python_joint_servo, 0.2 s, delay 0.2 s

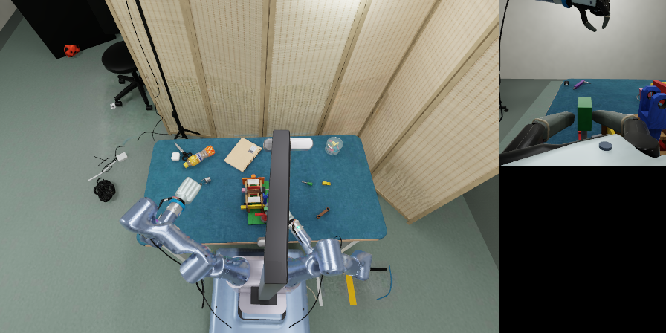R joints 2 -108 26 -92 72 -40 218, 305 -25 148, -2 100 0, 100 2 1, 19, tips -6 75 132, -4 118 139, -12 86 85, -30 86 81, -49 91 78. L joints -59 -36 42 -121 82 87 25, 352 317 270, 33 5 -94, 82 -51 26, 19, tips -8 73 133, -6 117 140, 5 86 85, 23 87 81, 41 93 78. Camera -154 43 1403, 49 1 -87, -1 -100 -1
right.servo_j([0.033, -1.889, 0.450, -1.603, 1.265, -0.702, 3.802])
right.gripper.move(0.019)
right.move_thumb(-0.006, 0.075, 0.132)
right.move_index(-0.004, 0.118, 0.139)
right.move_middle(-0.012, 0.086, 0.085)
right.move_ring(-0.030, 0.086, 0.081)
right.move_little(-0.049, 0.091, 0.078)
left.servo_j([-1.026, -0.634, 0.727, -2.112, 1.436, 1.525, 0.430])
left.gripper.move(0.019)
left.move_thumb(-0.008, 0.073, 0.133)
left.move_index(-0.006, 0.117, 0.140)
left.move_middle(0.005, 0.086, 0.085)
left.move_ring(0.023, 0.087, 0.081)
left.move_little(0.041, 0.093, 0.078)

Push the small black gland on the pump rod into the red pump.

right.servo_j([0.039, -1.833, 0.443, -1.597, 1.242, -0.726, 3.873])
right.gripper.move(0.025)
left.gripper.move(0.025)
